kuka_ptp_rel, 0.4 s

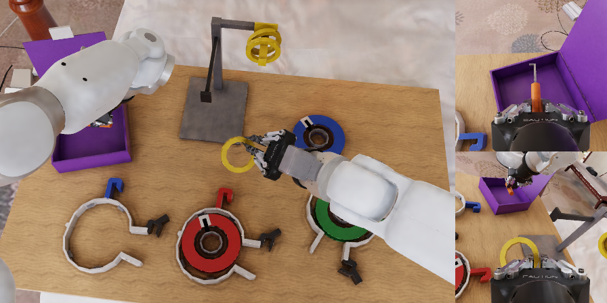R joints 52 46 -97 107 69 -12 -3, 562 0 284, 49 62 -61, 86 -27 43, 11. L joints -50 -78 128 -57 142 -29 -69, 607 355 179, -3 51 -86, 100 5 -1, 17. Camera 151 -32 1072, 44 7 -90, 17 -99 0

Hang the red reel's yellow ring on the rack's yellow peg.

R: PTP_REL {A1 -6.72, A2 -3.47, A3 1.61, A4 2.84, A5 -5.50, A6 7.35, A7 17.84}
R: GRIP(0.0)
L: GRIP(0.0)
